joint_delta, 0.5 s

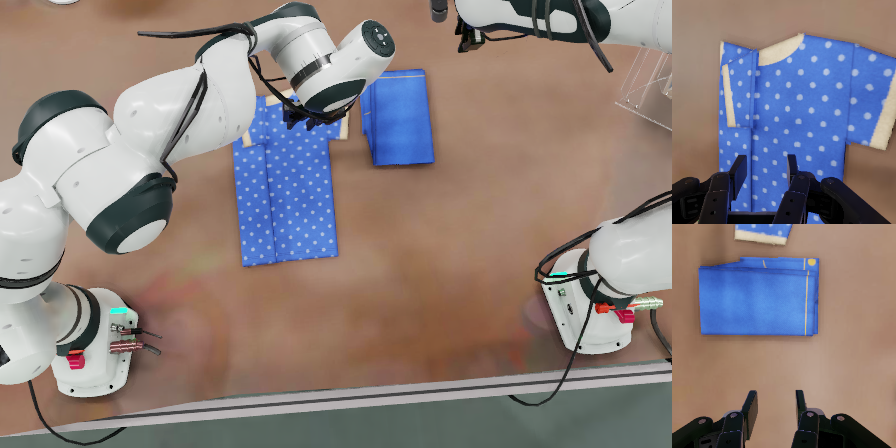R joints -2 4 29 -123 -1 125 -62, 484 -289 233, -1 0 -100, 100 1 -1, 38. L joints -66 39 10 -89 9 107 -63, 381 56 114, 4 42 -91, 5 -91 -42, 38. Camera -153 14 1202, 27 -2 -96, -8 -100 -1

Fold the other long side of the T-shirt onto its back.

R496493499504506493487501 L568371444322382754590501
